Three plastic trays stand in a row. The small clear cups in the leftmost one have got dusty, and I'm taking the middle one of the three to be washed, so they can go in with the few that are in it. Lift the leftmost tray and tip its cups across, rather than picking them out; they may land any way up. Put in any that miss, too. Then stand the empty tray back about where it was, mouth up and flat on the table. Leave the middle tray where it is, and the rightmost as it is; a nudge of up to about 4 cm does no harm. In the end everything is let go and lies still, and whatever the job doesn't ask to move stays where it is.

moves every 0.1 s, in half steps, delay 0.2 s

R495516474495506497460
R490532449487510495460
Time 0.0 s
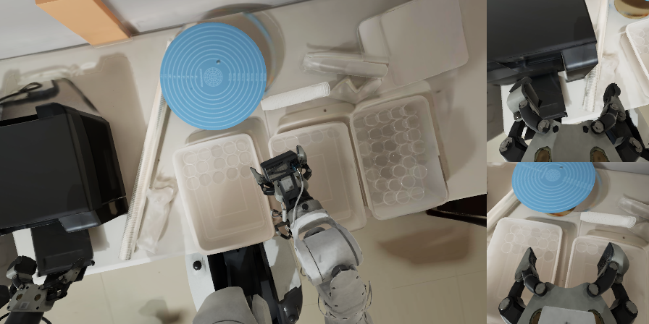C592 R518638251468561573592501540121e568629139 L385633191502561580600499498121e422618075

R482532447486506499460
R483532454488508498460
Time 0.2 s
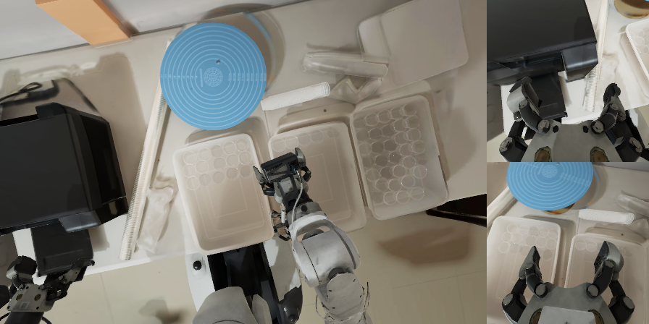C592 R519640248472563572593500537099e567629137 L385633191502561580600499498121e422618075

R487538454486510497460
R483538456486506499471
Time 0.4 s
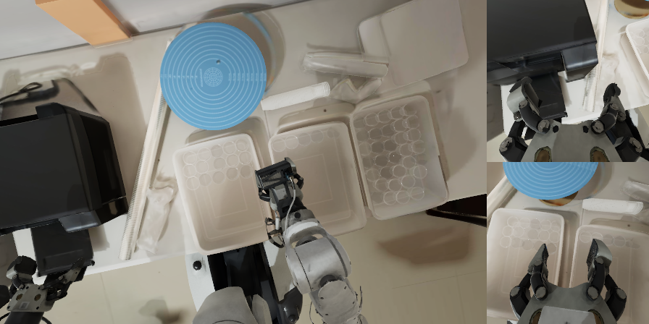C592 R518643244474567570594500534071e566629134 L385633191502561580600499498121e422618075

R489520475494504499487
R491520484494504499500
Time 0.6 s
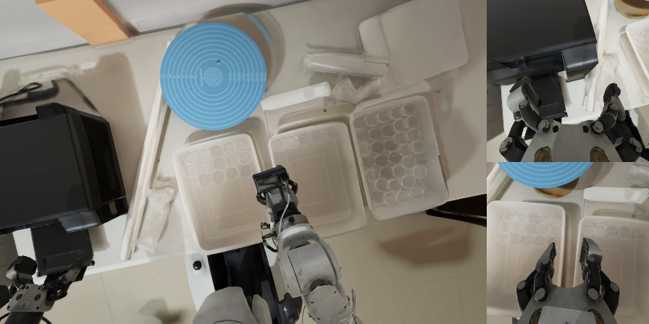C592 R517647239478570567595500531043e565629132 L385633191502561580600499498121e422618075

R493524486494504501500
R495526487494504501500
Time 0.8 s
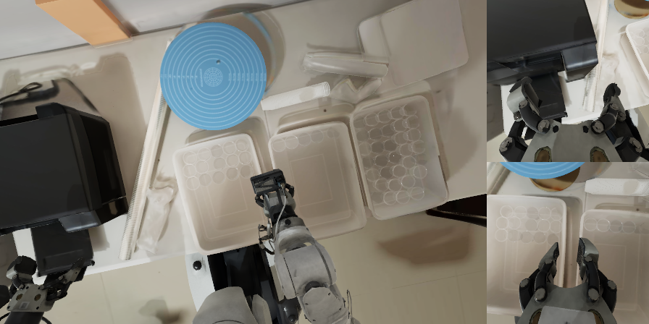C592 R516649237479572566595500530036e565629131 L385633191502561580600499498121e422618075

R496522489494504499500
R496518491494504499500
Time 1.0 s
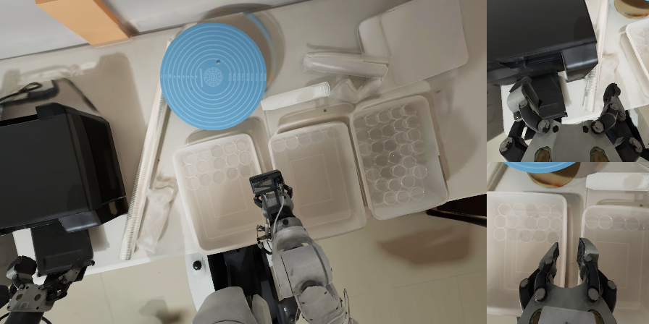C592 R516651236480573565596500529035e564629130 L385633191502561580600499498121e422618075

R493516492
R495514495496502501500
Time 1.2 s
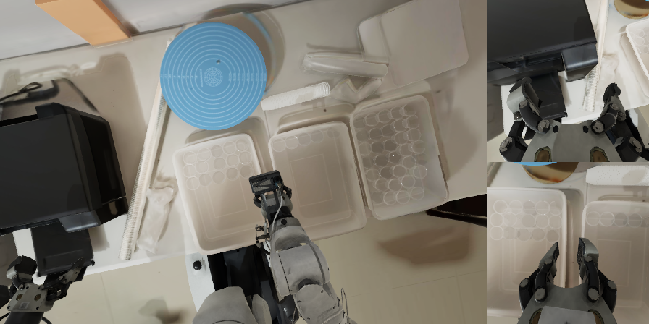C592 R516654235482574564596500527035e564629129 L385633191502561580600499498121e422618075

R495514493496504499500
R495514493
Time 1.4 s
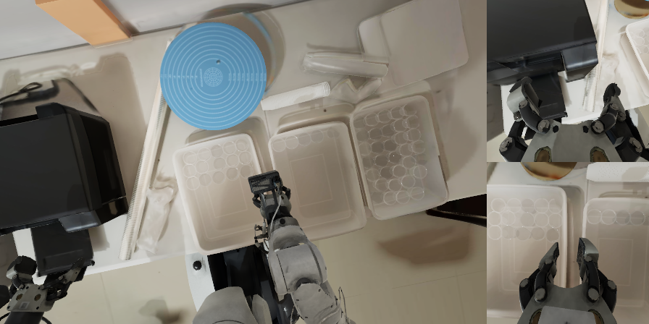C592 R516655235482575563596500527035e563629129 L385633191502561580600499498121e422618075

R493510494e504500501
R496506497e505500503
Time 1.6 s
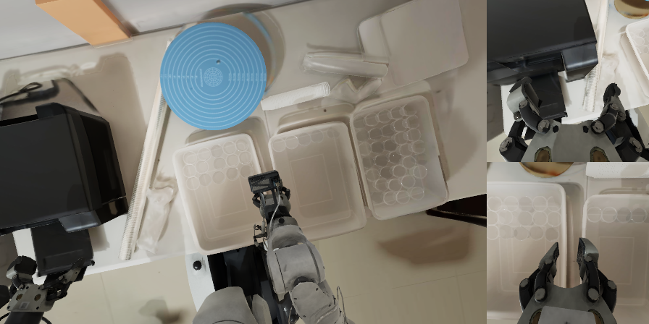C592 R516656234484576563597499526035e563629129 L385633191502561580600499498121e422618075

hold
hold
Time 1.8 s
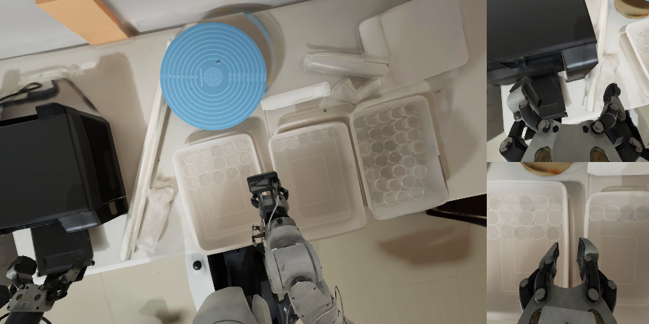C592 R515657234484576563597500525035e563629129 L385633191502561580600499498121e422618075

hold
hold
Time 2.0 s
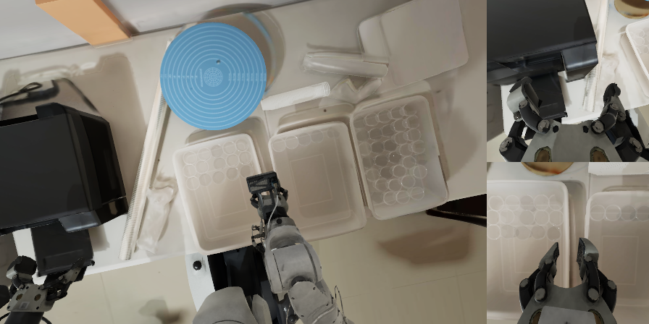C592 R515657234483576563597500525035e563629129 L385633191502561580600499498121e422618075

hold
hold
hold
